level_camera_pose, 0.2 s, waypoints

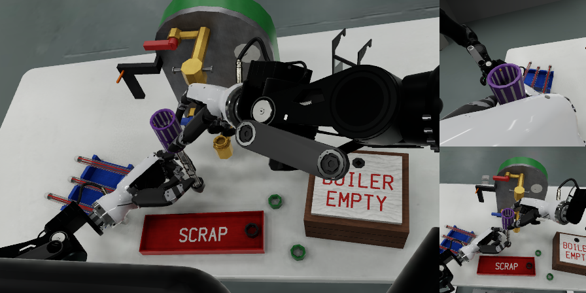R -179 487 363, -91 40 -10, -2 21 98, 37, tips -42 121 189, -44 177 205, -49 122 152, -69 128 142, -89 134 133. L -180 600 363, 97 -23 -6, 6 1 100, 14, tips 37 103 197, 40 153 209, 44 111 154, 66 116 149, 87 119 142. Camera 714, -18 81 56, 98 22 0
R455622341409540490498521598037t500500500i500500500m500500500r500500500l500500500 L455650341597477494506501600014t500500500i500500500m500500500r500500500l500500500

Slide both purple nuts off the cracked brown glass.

R455615341409539489498521598022 L455650341597477495505501600000t500499500
